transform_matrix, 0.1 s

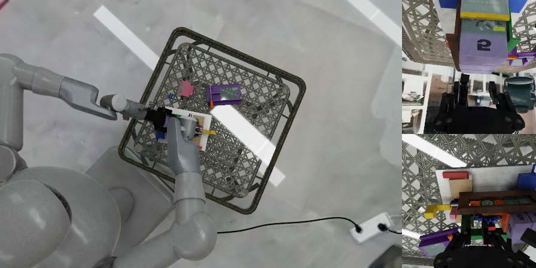R 483 -50 134, 7 8 -99, -53 85 3, 16. L 457 19 160, 38 -60 -70, 81 58 -6, 47. Camera 414 -191 1491, 7 7 -99, 71 -70 0
right matrix: -0.844 -0.532 0.065 0.483 -0.527 0.846 0.076 -0.050 -0.096 0.029 -0.995 0.134; gripper: 0.016
left matrix: -0.442 0.814 0.377 0.457 0.552 0.578 -0.601 0.019 -0.707 -0.058 -0.704 0.160; gripper: 0.047

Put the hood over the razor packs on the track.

right matrix: -0.911 -0.412 0.033 0.484 -0.403 0.903 0.151 -0.059 -0.092 0.124 -0.988 0.143; gripper: 0.025
left matrix: -0.548 0.760 0.350 0.469 0.459 0.623 -0.634 0.023 -0.700 -0.187 -0.690 0.175; gripper: 0.019
